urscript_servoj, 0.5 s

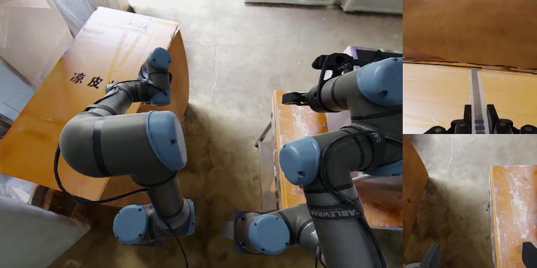R joints -72 -55 -111 -79 82 16, 376 -286 521, 47 -2 -88, -1 -100 1, 88. L joints -79 -108 -111 -30 115 115, 608 318 246, 23 45 -86, -97 20 -16, 20. Camera 10 6 1052, 41 1 -91, 7 -100 2
servoj([-1.2594, -0.9549, -1.9399, -1.3770, 1.4317, 0.2785]) # right
rq_move(0) # right
servoj([-1.3852, -1.8767, -1.9395, -0.5187, 2.0014, 2.0002]) # left
rq_move(196) # left

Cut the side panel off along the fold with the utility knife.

servoj([-1.3109, -1.6754, -2.1596, -0.5496, 2.0102, 2.0914]) # left
rq_move(254) # left
